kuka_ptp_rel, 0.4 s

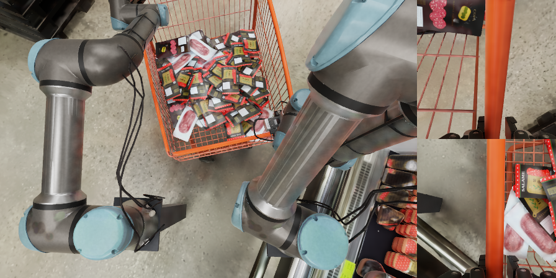R joints 67 -54 145 -181 -90 53, 361 -260 698, -1 0 -100, 97 24 -1, 27. L joints 89 -14 44 -152 -81 -14, 978 407 746, 52 15 -84, -28 96 0, 26. Camera 84 -19 1616, 26 5 -97, 3 -100 -5

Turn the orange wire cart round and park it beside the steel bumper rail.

R: PTP_REL {A1 1.84, A2 0.50, A3 -5.06, A4 4.22, A5 -0.09, A6 -2.92}
R: GRIP(27.4)
L: PTP_REL {A1 2.74, A2 -3.04, A3 6.76, A4 -3.38, A5 1.07, A6 -2.24}
L: GRIP(25.0)
